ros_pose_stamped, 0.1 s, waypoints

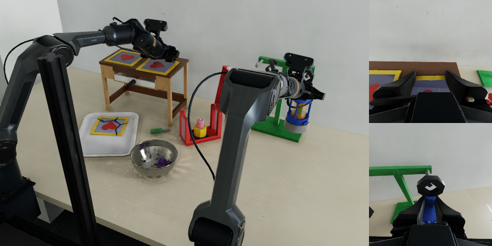R 580 -343 203, 89 -18 -42, -20 -98 0, 22. L 588 141 214, 77 3 -63, 4 -100 0, 70. Camera -442 -448 706, 75 37 -54, 44 -90 0
right_pose: {position: {x: 0.5801, y: -0.3428, z: 0.2028}, orientation: {x: 0.839, y: -0.084, z: 0.535, w: 0.053}}
right_gripper: {position: 0.0222}
left_pose: {position: {x: 0.5882, y: 0.1410, z: 0.2143}, orientation: {x: -0.904, y: -0.015, z: -0.427, w: 0.009}}
left_gripper: {position: 0.0702}

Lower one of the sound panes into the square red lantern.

right_pose: {position: {x: 0.5801, y: -0.3425, z: 0.2029}, orientation: {x: 0.839, y: -0.081, z: 0.536, w: 0.053}}
right_gripper: {position: 0.0000}
left_pose: {position: {x: 0.5854, y: 0.1377, z: 0.2111}, orientation: {x: -0.906, y: -0.009, z: -0.422, w: 0.007}}
